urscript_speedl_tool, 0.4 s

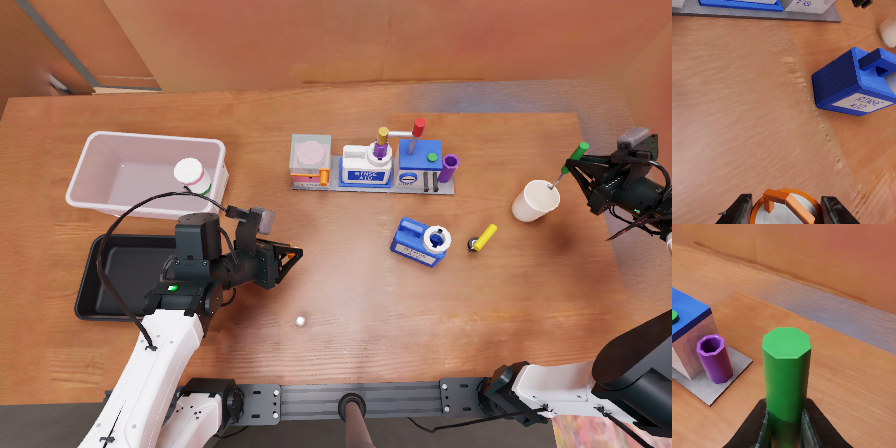R 420 581 333, -49 39 78, 85 0 53, 13. L -91 656 193, 70 58 42, 72 -57 -41, 29. Camera 801, -1 94 35, 100 1 0

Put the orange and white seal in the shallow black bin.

speedl(in_tool([-0.108, 0.000, 0.051, 0.00, 0.01, -0.02]), a=5) # right
rq_move(255) # right
speedl(in_tool([-0.044, -0.227, -0.140, 0.72, -0.15, -0.89]), a=5) # left
rq_move(255) # left
